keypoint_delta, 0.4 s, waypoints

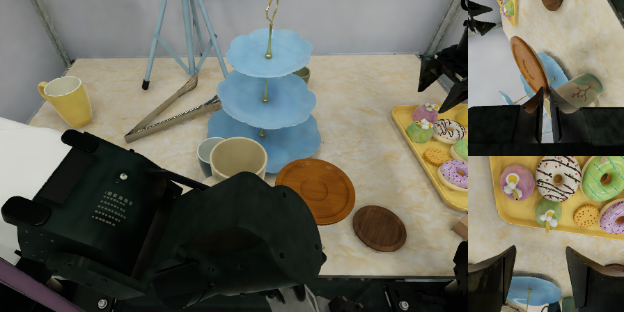R 415 367 500, 17 98 7, 14 4 -99, 68. L 60 319 199, 67 59 45, -50 81 -31, 8. Camera 477, -1 74 68, 100 2 0

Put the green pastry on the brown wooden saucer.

R506499502501507480492497488 L500502500504491505495504500
